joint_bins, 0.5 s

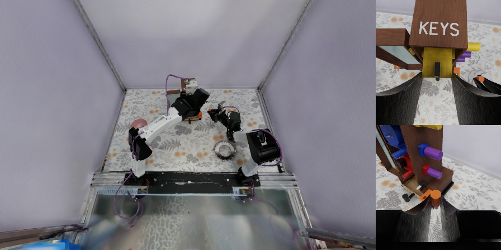R joints 15 95 34 60 -26 0, 406 -124 160, 76 65 0, 65 -76 -1, 17. L joints -51 111 115 -47 -49 -36, 391 8 282, 89 11 -43, 13 -99 0, 52. Camera -173 -1 957, 51 2 -86, 1 -100 -2

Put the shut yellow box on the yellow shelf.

128 128 128 128 128 128 0 133 133 131 134 132 134 33
